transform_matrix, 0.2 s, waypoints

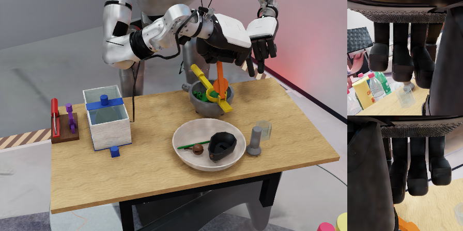R 136 88 377, -48 3 -88, -4 100 5, 21, tips 5 94 210, -10 161 199, -14 78 131, -32 79 122, -51 87 115. L 82 235 277, 18 -24 -95, -59 75 -30, 48, tips -54 -84 193, -71 -183 185, -50 -79 119, -66 -78 108, -83 -83 96. Camera 949 -281 874, -76 22 -62, 28 96 0
right matrix: -0.876 -0.039 -0.481 0.136 -0.059 0.998 0.026 0.088 0.479 0.051 -0.876 0.377; gripper: 0.021; thumb: 0.005 0.094 0.210; index: -0.010 0.161 0.199; middle: -0.014 0.078 0.131; ring: -0.032 0.079 0.122; little: -0.051 0.087 0.115
left matrix: -0.787 -0.591 0.176 0.082 -0.616 0.749 -0.243 0.235 0.012 -0.299 -0.954 0.277; gripper: 0.048; thumb: -0.054 -0.084 0.193; index: -0.071 -0.183 0.185; middle: -0.050 -0.079 0.119; ring: -0.066 -0.078 0.108; little: -0.083 -0.083 0.096

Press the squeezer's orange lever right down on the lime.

right matrix: -0.876 -0.040 -0.481 0.136 -0.060 0.998 0.026 0.089 0.479 0.052 -0.876 0.378; gripper: 0.013; thumb: 0.005 0.093 0.209
left matrix: -0.787 -0.592 0.175 0.082 -0.617 0.749 -0.242 0.235 0.012 -0.298 -0.954 0.277; gripper: 0.054; thumb: -0.054 -0.085 0.193
